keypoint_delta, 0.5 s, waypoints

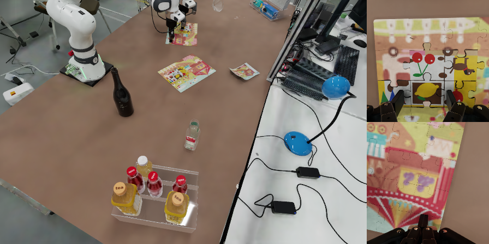R -39 856 1310, -1 100 1, 16 1 -99, 0. L 48 860 1515, 0 100 1, -4 1 -100, 68. Camera 873, 5 82 56, 100 -6 0

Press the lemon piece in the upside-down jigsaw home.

R496511496503500504505500496 L504490499502500568497502432
